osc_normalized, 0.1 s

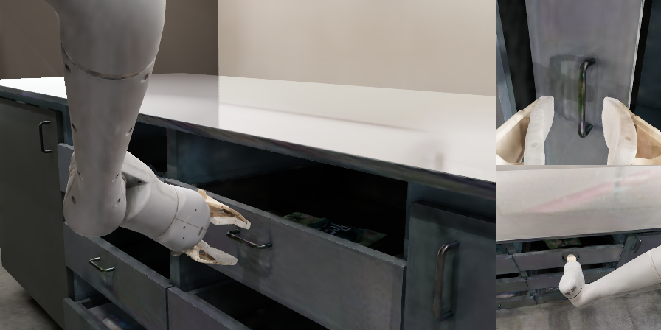R 594 12 -176, 88 7 -47, 47 3 88, 45. Camera 113 -742 138, 55 81 -21, 83 -56 0

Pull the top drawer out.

[0.013, 0.001, -0.007, 0.000, 0.000, 0.000, 0.43]
